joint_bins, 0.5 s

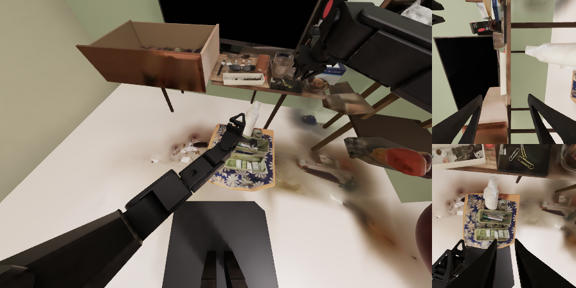R joints -76 44 73 -89 -71 -49 84, 659 -283 178, 29 -3 -96, -10 -99 0, 26. L joints 18 -4 -49 81 -74 0 -20, 589 -88 17, 89 -46 0, 0 0 -100, 69. Torso joints 128. Base. Camera 219 25 437, 51 0 -86, 0 -100 0

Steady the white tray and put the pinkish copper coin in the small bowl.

128 128 128 128 128 128 128 65 128 128 128 128 128 128 128 175 128 148 131 131
